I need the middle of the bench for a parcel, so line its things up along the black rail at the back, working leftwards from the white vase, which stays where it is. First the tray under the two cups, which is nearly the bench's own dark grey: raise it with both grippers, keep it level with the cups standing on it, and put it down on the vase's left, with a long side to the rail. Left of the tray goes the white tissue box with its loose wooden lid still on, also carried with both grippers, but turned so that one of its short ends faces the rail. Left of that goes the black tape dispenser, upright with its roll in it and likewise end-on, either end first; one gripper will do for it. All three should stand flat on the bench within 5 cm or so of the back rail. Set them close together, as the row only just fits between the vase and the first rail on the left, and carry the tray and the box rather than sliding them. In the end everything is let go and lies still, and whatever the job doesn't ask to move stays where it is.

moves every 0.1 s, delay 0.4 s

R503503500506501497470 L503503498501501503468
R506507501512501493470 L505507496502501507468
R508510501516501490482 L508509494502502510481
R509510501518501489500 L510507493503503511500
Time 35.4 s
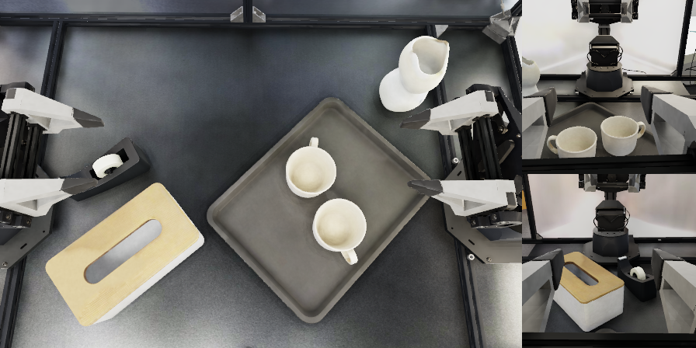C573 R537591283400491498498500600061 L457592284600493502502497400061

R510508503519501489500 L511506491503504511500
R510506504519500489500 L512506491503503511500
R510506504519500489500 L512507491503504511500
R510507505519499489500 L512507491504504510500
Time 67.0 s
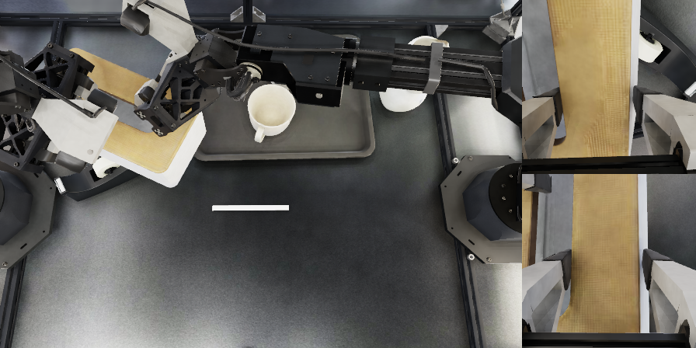C573 R458625317430570513542525587048 L438626306510598519456521413049

R501505533502521499490 L497508545500517502490
R500507534502521499490 L497509545500518502490
R499507533502522499490 L497509545499518502490
R499508533502522499490 L497510546499519502490
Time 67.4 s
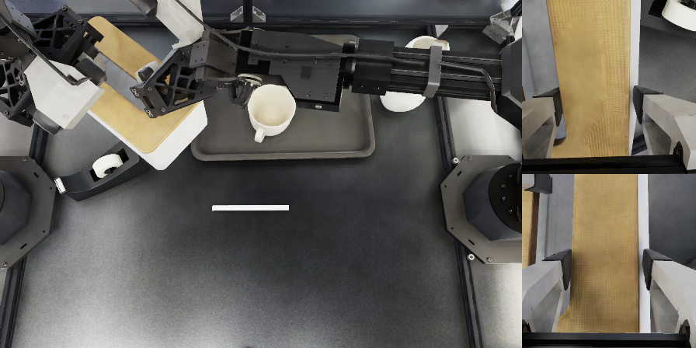C573 R460625325435570530562526574048 L438625319516597516436522427049

R498508532502522499490 L498510546499519502490
R497511530502523499490 L498514544499520502490
R496513528502524499490 L499515542500521501490
R494517524503524499490 L498520538500521501490
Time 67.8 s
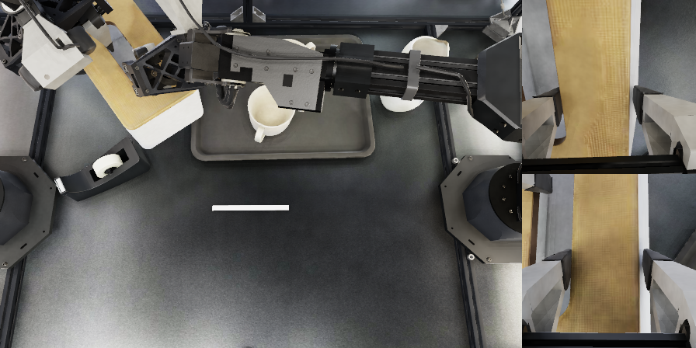C573 R461625334445570545578526556048 L438626334519597511420522445049

R493521521503524499490 L498523535499521501490
R492527514503521499490 L496529526499518501490
R491530509503519499490 L495532519499516501490
R492532505503514499490 L495535512499511501490
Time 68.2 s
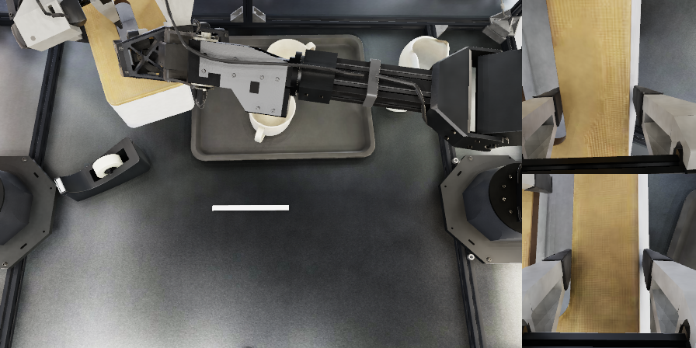C573 R460628341459570558591526533048 L438629347521597506408522469049

R494531503502510499490 L494534507499507500490
R494528501502507499490 L494532502499505500490
R496521501502505499490 L495523501
R498518502503504499490 L496521500
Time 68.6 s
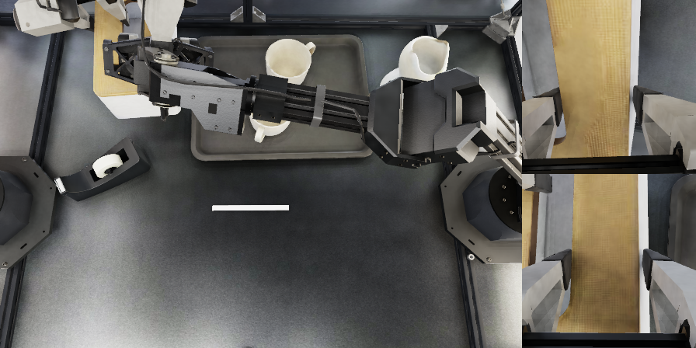C573 R457636344475570566596525510048 L437637355522598501403522492049

R499517503503502499490 L496520500
R500517504503502500490 L496520500
R500516503 L496519500
R500514503 L496517499
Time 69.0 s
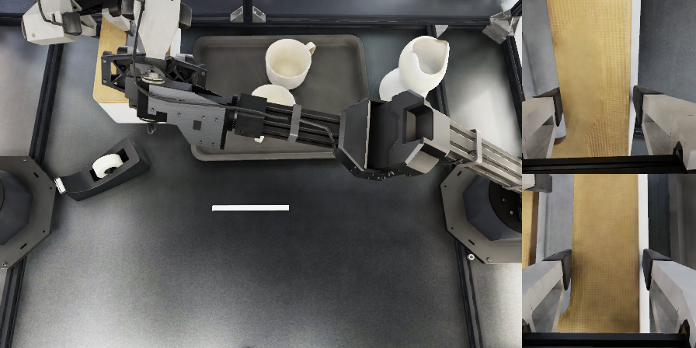C573 R456643344480571568597525503048 L437644356522598500402522499049

R501512503 L497515499
R501512502 L497516499
R501512502 L498514499498499500490
R501507502 L498511499
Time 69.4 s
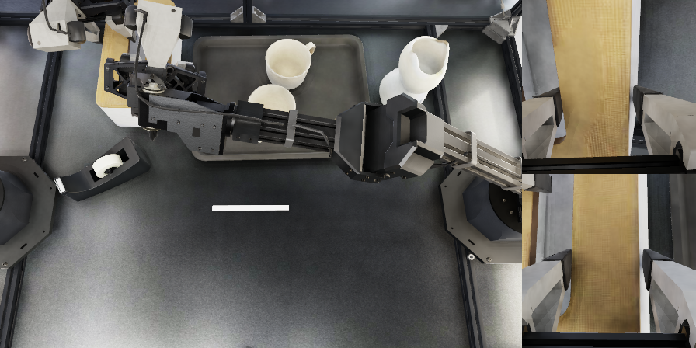C573 R455648343481570569597525502048 L436649356522598500402522500049

R501505503 L498509499
R501504503 L497507499
R501504503 L497508499
R501504503 L497508499
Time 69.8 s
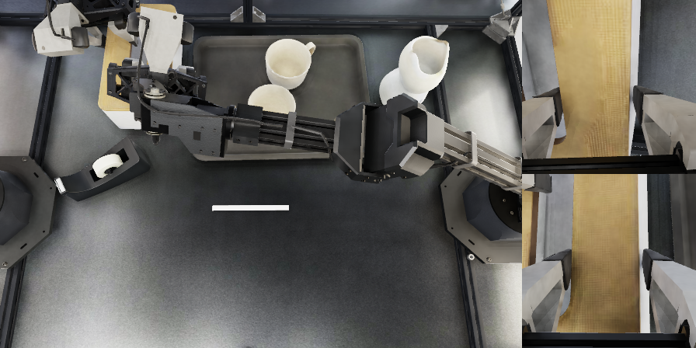C573 R455651343481570569597525502048 L436651356521598500402521501049

R501503503 L497508499
R500503502 L497506499
R500502502 L497505499
L497504499
L498502500
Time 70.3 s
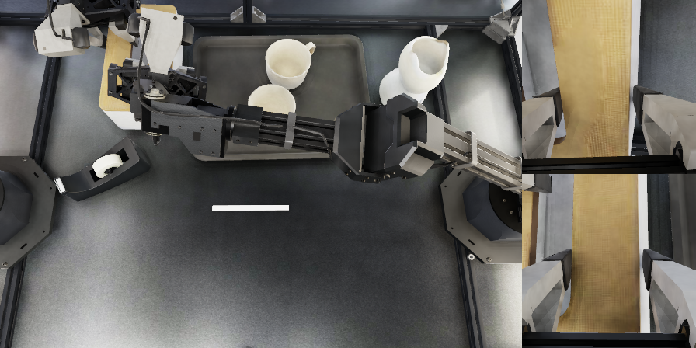C573 R455651344481570569597525501048 L436652356522598500402522500049

L498501500
hold
hold
R500498501
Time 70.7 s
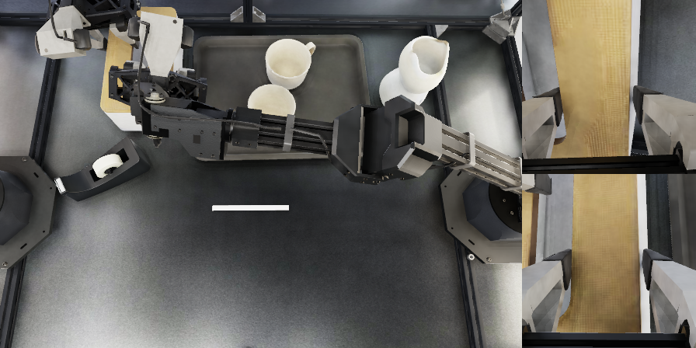C573 R455652344481569570597524502048 L436653356522598499402522499049

R500498501
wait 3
R500504501 L499505500
R500510501 L499511500
R501508501500501500514 L500510500499500500514
R501505501500501499514 L500506500499500500512
R501503501500500499512 L500503500500500500511
